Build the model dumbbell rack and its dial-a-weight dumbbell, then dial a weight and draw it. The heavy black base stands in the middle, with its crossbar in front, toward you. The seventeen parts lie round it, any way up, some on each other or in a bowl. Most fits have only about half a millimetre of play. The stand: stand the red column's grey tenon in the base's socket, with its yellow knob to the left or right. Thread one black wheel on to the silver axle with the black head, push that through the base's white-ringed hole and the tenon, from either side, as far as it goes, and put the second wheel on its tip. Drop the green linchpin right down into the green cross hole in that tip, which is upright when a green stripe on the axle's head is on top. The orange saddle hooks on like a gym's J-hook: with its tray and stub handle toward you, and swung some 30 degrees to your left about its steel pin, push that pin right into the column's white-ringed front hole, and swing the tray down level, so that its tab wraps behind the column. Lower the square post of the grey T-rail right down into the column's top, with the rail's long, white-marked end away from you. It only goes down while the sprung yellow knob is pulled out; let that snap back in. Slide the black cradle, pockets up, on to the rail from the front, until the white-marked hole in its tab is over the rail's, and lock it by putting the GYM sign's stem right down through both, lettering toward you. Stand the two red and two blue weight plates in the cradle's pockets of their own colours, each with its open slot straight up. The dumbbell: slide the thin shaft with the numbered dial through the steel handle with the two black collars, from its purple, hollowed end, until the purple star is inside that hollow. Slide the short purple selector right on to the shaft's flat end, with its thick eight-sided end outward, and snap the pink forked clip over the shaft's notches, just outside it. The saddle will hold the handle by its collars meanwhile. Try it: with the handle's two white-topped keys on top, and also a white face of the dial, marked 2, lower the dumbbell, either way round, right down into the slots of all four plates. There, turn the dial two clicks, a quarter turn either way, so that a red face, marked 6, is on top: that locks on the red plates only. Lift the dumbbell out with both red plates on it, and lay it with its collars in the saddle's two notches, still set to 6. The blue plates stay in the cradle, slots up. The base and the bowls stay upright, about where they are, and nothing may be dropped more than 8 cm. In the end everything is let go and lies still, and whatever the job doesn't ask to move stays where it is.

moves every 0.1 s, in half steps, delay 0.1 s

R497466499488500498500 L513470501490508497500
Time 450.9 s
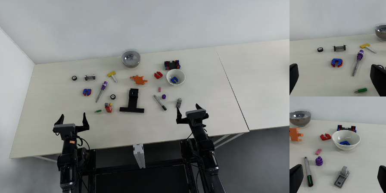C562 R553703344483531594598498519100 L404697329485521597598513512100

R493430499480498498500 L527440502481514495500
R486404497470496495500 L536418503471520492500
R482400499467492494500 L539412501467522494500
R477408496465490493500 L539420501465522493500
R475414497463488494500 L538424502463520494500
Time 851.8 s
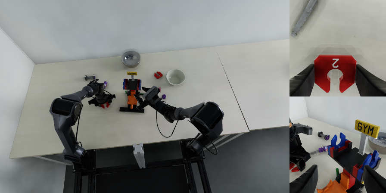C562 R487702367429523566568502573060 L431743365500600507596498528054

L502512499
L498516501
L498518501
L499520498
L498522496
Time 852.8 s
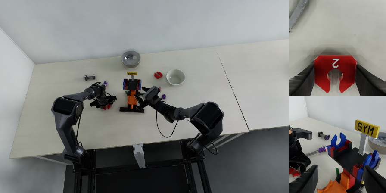C562 R487702367429523566568502573060 L431747365499600509596498529054

L499506498
L499506498
L499504498
L498504496
hold
hold
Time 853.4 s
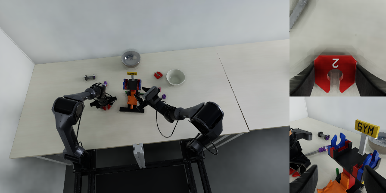C562 R487702367429523566568502573060 L431748365499600510596499528054

hold
hold
L500500500497500499514
L500500500497500499510
L501498502500500500508
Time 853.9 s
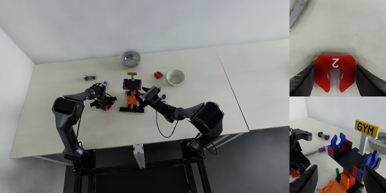C562 R487702367429523566568502573060 L431748365498600509596499528059

hold
hold
hold
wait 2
L500478500
L501458497
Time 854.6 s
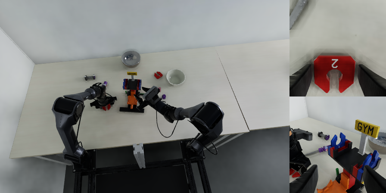C562 R487702367429523566568502573060 L431748365498600510596499528063

L500442496
L500434494
L520432507506512493500
L536432520514524488500
L536450520514522488500
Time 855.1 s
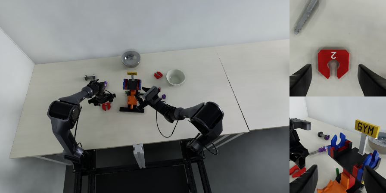C562 R487702367429523566568502573060 L432737366500599512597497525063

L541448522518526486500
L547440526522528485500
L538450523519524488500
L541444526523526488500
L546438527527530487500
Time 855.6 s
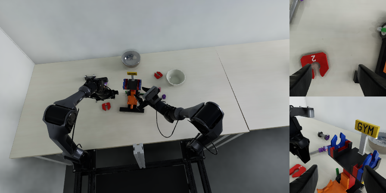C562 R487702367429523566568502573060 L439727370512597521599487506063

L554426527531536487500
L557418528535538486500
L555418523536538487500
L553418519536538487500
L551420514535538490500
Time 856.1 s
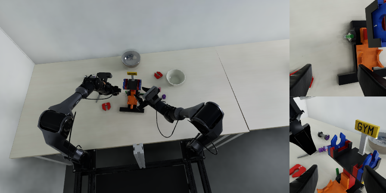C562 R487702367429523566568502573060 L448715374526591533596480480063

L550422512537538491500
L549422508538536493500
L545424505538536493500
L543430500537534496500
L541434494538534497500
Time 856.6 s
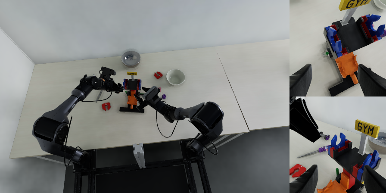C562 R487702367429523566568502573060 L458701375541580544585484451063

L539442489539534499500
L534446484537534500500
R471510499490496497500 L527458482533530502500
R444524499480490498500 L523468482531526502500
R425532501472488496500 L518476482527522502500
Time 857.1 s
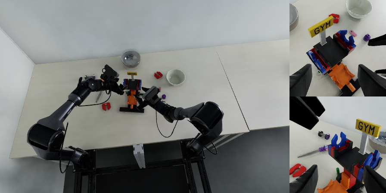C562 R485703367428525565568503574060 L465691373552569550570498429063

R419534499469488493513 L483482490518504501500
R422536495470488491513 L445484497508486499500
R424538494472490490507 L419486503501472497500
R442530496479492491500 L427490506499474498500
R443530493479494491500 L426494500497474499500
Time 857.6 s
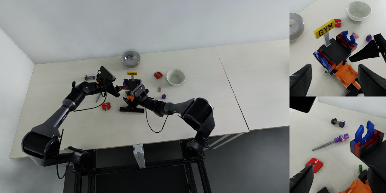C562 R470711367425540553562515577072 L459687371551565556571505429063

R439532493478494488500 L420496494497472499500
R430536492475494486500 L411498489496470500500
R448528493480496489500 L431500489497476499500
R449530493479500487500 L431502485496476500500
R444534490478502483500 L425502481496472500500
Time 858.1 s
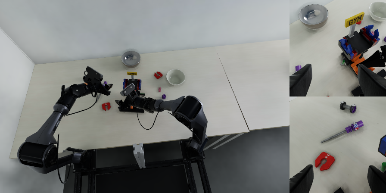C562 R459718365427552543561522576072 L443686371540565564582504443063

R435538490476502479500 L413502477496468500500
R455528490483502485500 L436502481497476499500
R460528493484506483500 L437504478497476499500
R456530494485508480500 L430504472497472499500
R449534497484512476500 L420506468495468498500
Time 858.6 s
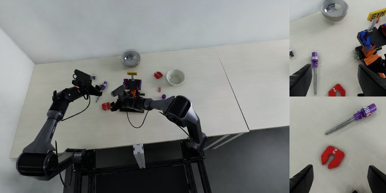C562 R447726363435567536565523572072 L428685367527566570592504461063

R451534492484516476500 L416506463495466498500
R456532494488520475500 L416508459497464497500
R464528497490522476500 L422508458497466499500
R470522500495526476500 L425510455497464499500
R476518499496530476500 L424510451497464499500
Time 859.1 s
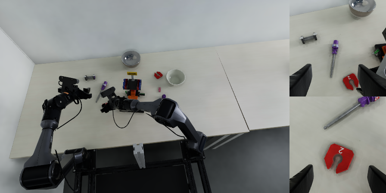C562 R438733362450578536576520563072 L413685361512567573598503481063

R480514499500528478500 L432510455497466499500
R487508499503532481500 L432512450497464499500
R492504501506534482500 L432512446499462498500
R494498502505532487500 L440512449499466498500
R498494501508534488500 L441512446499464498500
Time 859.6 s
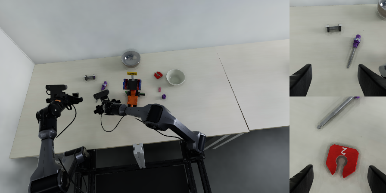C562 R433737361470584545589508545072 L397686351492567573600502509063

R502490499511536489500 L441514440499462498500
R504488500511534491500 L449512445499466498500
R506488500508522494500 L448514441499464498500
R509490501505512496500 L448516437500462500500
R506490504502506499500 L458516444500468500500
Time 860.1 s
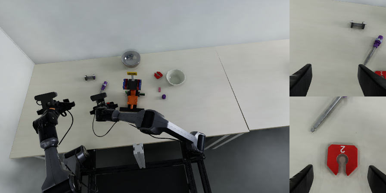C562 R432737359482583553595501531072 L388687341477567570595502530063

R507488506 L459516443500468500500
R505488507 L464514444502468499500
R505488507 L466514445502468499500
R505488507 L477512460500476500500
R502490506 L482512466499480498500
